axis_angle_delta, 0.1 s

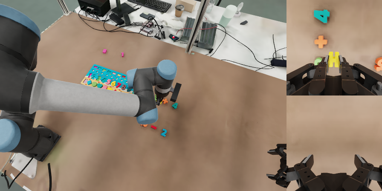R 373 -463 159, 0 1 -100, -100 -1 0, 85. L 482 55 69, 1 0 -100, -100 -5 -1, 18. Camera 156 -2 760, 40 20 -89, 44 -90 0

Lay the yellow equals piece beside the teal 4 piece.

right position: 0.0 0.0 0.0; gripper: 8.5
left position: 1.6 -7.2 -0.4; rotation: 0.38 0.39 -0.84 1.2; gripper: 0.0
